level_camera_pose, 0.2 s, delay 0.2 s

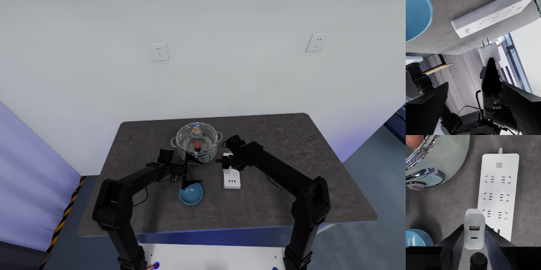R 104 739 458, -23 92 31, 97 24 2, 28. L -30 718 416, 96 27 1, 9 -37 92, 76. Camera 869, -2 74 67, 100 3 0
R526685364477592531597524502028 L493679354596527501509463592076

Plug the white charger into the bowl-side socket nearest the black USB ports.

R529688365496597525600505498000 L493679354596527501509463592077
